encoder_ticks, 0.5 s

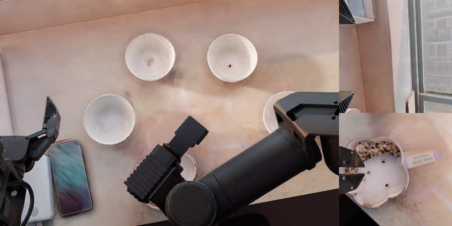R joints -65 -9 104 -114 -157 -71 -77, 261 64 60, -1 0 -100, -77 -64 0, 12. L joints 22 23 13 -136 26 39 -3, 474 296 211, 94 -14 -31, -15 -99 -1, 108. Camera 208 54 998, 22 -4 -98, -18 -98 0
1311,1946,3227,747,257,1243,1169,12,2297,2307,2200,503,2341,2490,2015,108

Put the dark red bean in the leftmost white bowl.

1336,1940,3234,787,255,1279,1203,11,2297,2307,2200,503,2341,2490,2015,108
